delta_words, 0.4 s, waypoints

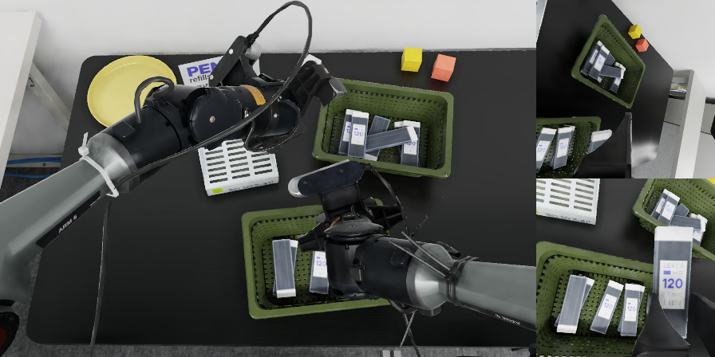R 90 673 247, 8 85 52, 94 -23 23, 31. L 43 549 355, 63 63 46, 61 -76 21, 75. Camera 847, -3 91 42, 100 4 0

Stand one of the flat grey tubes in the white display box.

R right 46 up 55 away 80 tipaway 24 ccw 17 tipright 24 close 10 L right 38 down 26 away 9 tipnear 6 tipleft 3 open 1
